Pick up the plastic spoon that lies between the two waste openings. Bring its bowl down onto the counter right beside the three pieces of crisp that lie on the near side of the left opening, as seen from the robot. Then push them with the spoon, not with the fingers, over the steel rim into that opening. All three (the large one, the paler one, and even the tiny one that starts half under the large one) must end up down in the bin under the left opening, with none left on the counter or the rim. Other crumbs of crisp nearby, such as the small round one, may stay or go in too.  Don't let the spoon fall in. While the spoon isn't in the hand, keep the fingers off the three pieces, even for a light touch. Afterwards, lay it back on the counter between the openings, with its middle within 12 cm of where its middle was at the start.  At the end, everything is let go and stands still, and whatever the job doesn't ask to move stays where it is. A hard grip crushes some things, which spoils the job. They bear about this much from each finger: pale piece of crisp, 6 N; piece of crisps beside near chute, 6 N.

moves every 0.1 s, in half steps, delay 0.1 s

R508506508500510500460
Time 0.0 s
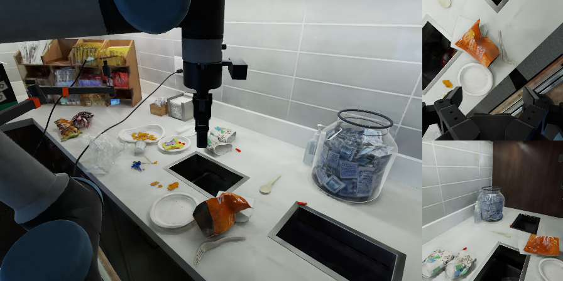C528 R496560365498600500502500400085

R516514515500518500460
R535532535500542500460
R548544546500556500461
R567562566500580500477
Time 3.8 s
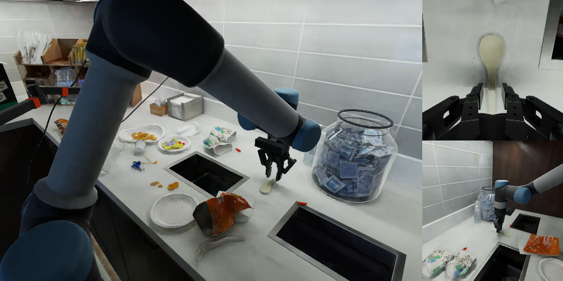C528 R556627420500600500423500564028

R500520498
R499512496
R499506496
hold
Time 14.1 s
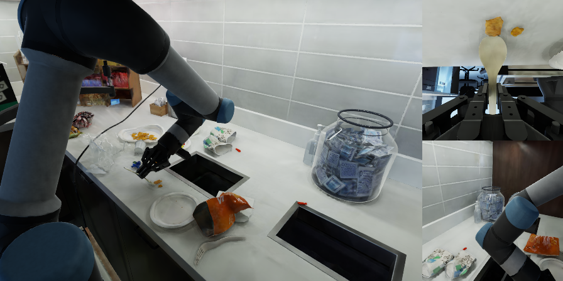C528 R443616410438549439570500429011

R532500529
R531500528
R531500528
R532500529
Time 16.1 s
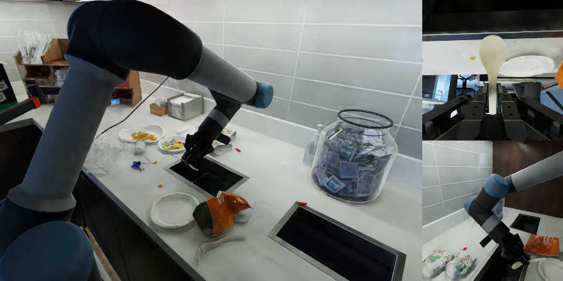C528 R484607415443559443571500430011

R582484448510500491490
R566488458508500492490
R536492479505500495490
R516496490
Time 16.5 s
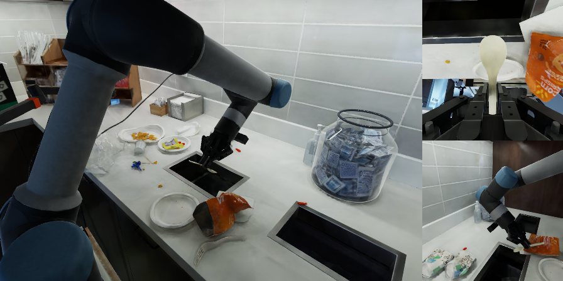C528 R496606407446564445571500430011

R504496499
R502496500
R502498500
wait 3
R512496499503500497490
R525492500508500492490
R556490503518500481490
R579492506527500473490
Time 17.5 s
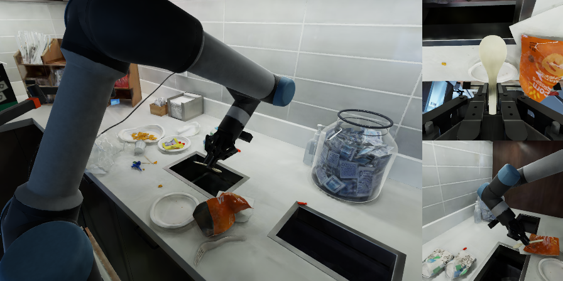C528 R500604408450569449571500430011

R613508510535500465490
R630520512538500462490
R646536517540500462490
R650540518538500462490
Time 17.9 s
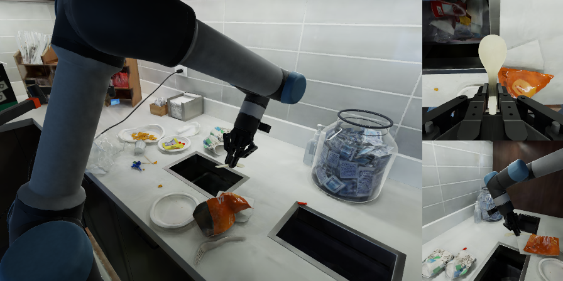C528 R523607410468589467571500430011

R638554519535500465490
R627564517531500468490
R590578514524500478490
R564584510517500486490
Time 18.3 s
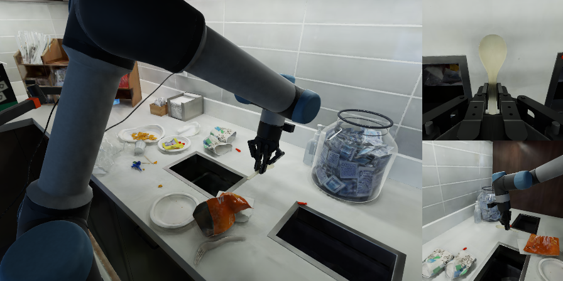C528 R546617413488598487571499430011

R530576505509500494490
R517562502
R504542499
R500534498
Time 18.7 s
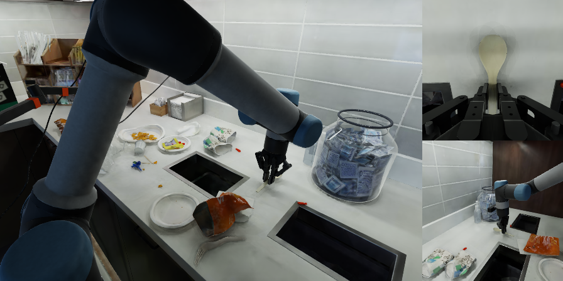C528 R551627414491599491571500430011

R498520499
R498514500
R498508500
R498508500
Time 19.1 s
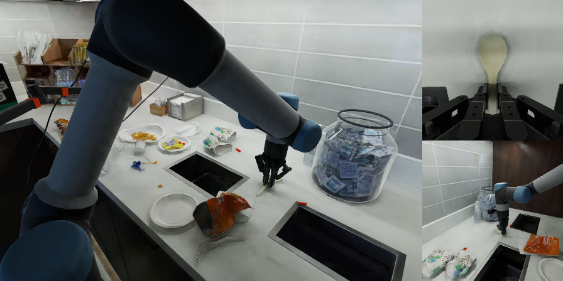C528 R550629414491599490571500430011

R498506500
R498506500
R498506500
hold
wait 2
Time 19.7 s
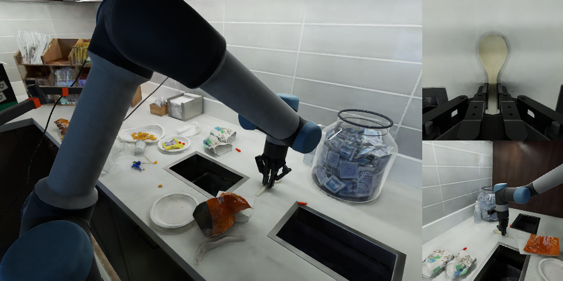C528 R550630414491599490571500430011

R498500500500500500540
R498500500500500500540
R498498500500500500540
R500498500500500500527
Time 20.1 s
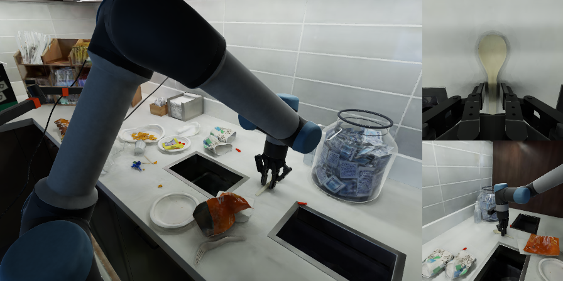C528 R550630414491599490571500430037

R500444500507500494514
R500390500512500489500
R500362502513500487500
R502378501511500487500
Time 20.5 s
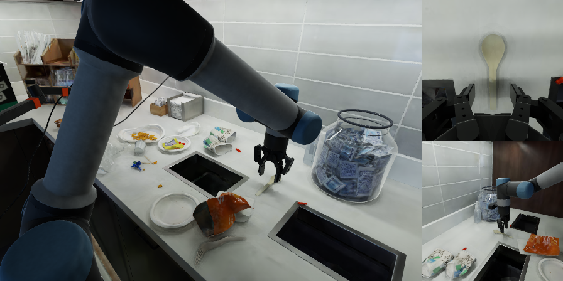C528 R550619414494600495571500430051

R502410500508500492500
R502428500506500492500
R501462498
R502478500
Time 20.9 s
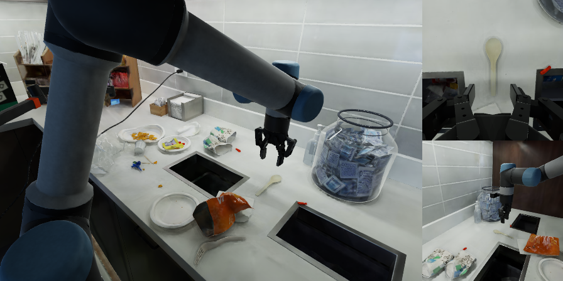C528 R550604414499600499571500430051

R502490500
R502492500
R502492500
R502494500
R502496500
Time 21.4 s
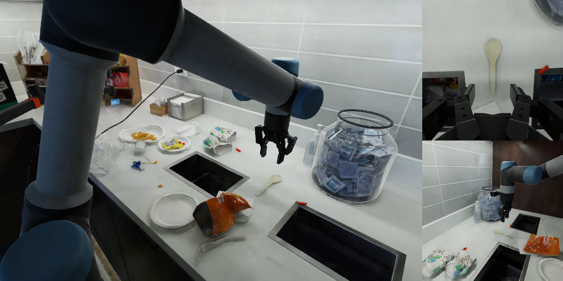C528 R550603414500600500571500430051

hold
hold
hold
hold
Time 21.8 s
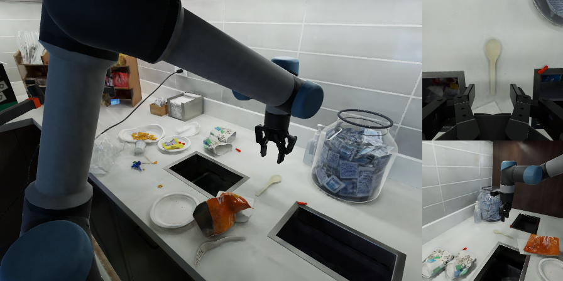C528 R550603414500600500571500430051

hold
hold
hold
hold
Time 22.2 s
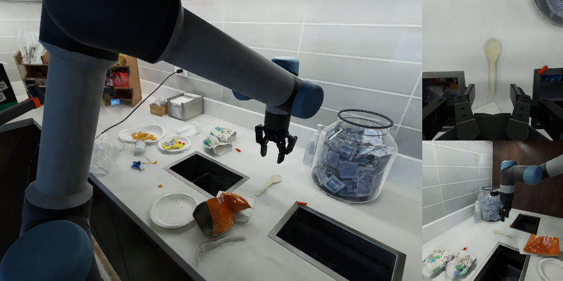C528 R550603414500600500571500430051

hold
hold
hold
hold
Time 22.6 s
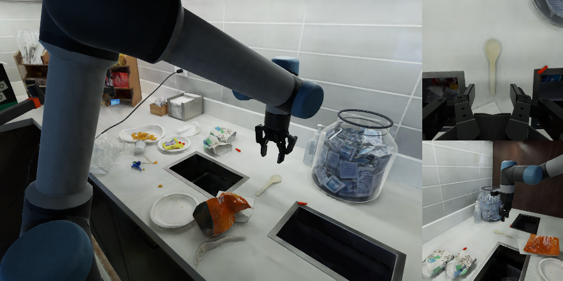C528 R550602414500600500571500430051

done
